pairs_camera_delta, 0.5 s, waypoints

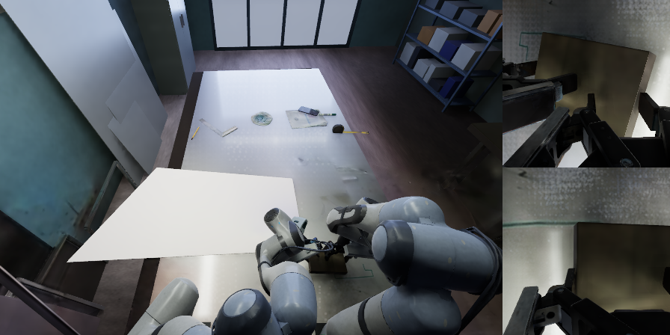R 374 415 1047, -22 84 50, -97 -16 -17, 88. L 271 397 1042, 58 65 50, -81 53 25, 49. Camera 1109, -1 -68 -73

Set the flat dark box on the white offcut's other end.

R: position x=-34 y=-27 z=+13 rotation rx=+0.0 ry=-1.5 rz=+0.7 | L: position x=-26 y=-17 z=-1 rotation rx=-1.7 ry=+1.6 rz=-1.0 grip=-1
